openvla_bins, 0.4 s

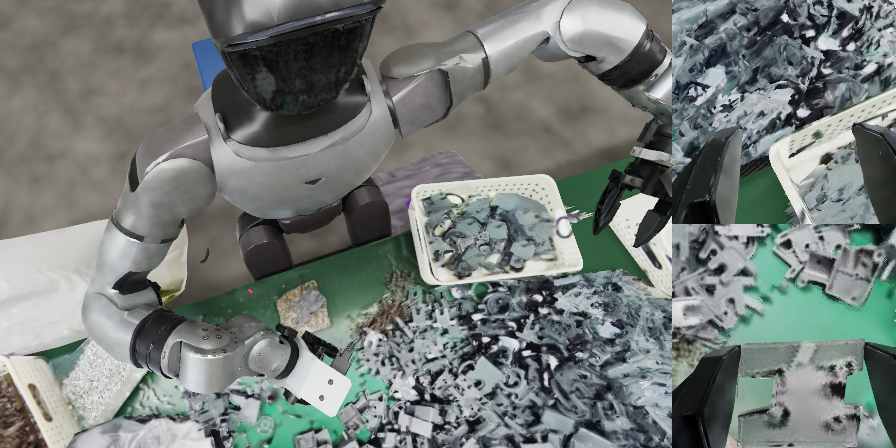R -11 224 548, 50 50 71, -49 84 -24, 54. L 382 14 508, -27 90 35, -95 -31 7, 49. Camera 668, 0 -27 -96

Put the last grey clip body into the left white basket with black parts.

151 102 128 129 120 93 41 128 128 128 128 128 128 155
